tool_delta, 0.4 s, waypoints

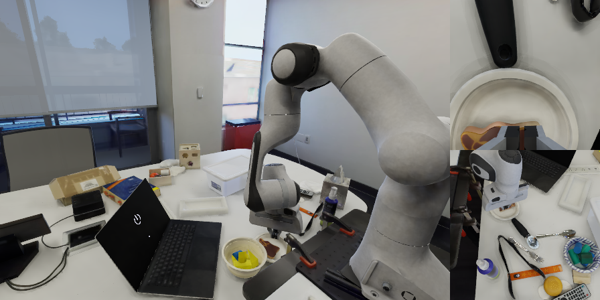R 212 602 704, 9 98 -15, 87 -15 -48, 4. Camera 651, 1 34 94, 100 -3 0

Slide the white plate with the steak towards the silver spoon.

R508499540500503504502
